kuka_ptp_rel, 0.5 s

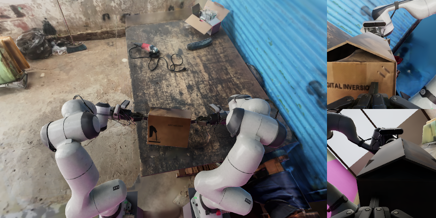R joints -31 29 2 -121 59 79 -115, 446 -233 211, -6 100 -6, 78 1 -63, 0. L joints 21 32 -15 -117 -65 89 110, 492 71 207, -22 -97 -7, -78 13 61, 0. Camera -99 -1 1202, 55 -4 -83, -6 -100 1

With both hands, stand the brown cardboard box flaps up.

R: PTP_REL {A1 -1.94, A2 -4.20, A3 0.69, A4 -9.69, A5 -1.51, A6 1.78, A7 -20.56}
R: GRIP(0.4)
L: PTP_REL {A1 2.21, A2 -4.10, A3 -0.53, A4 -9.73, A5 0.10, A6 0.20, A7 21.35}
